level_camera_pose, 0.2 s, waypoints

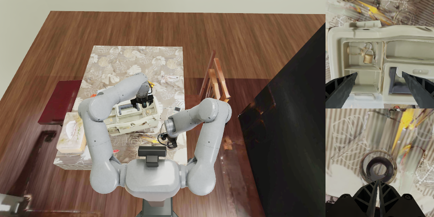R 65 1187 455, 0 100 0, -25 0 97, 0. L -128 1036 645, -3 100 3, -95 -2 -32, 77. Camera 1253, 0 86 52, 100 0 0
R516797364500600500475500597000 L468759411497600503405498468077

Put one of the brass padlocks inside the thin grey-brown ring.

L476762410500600500403500476078
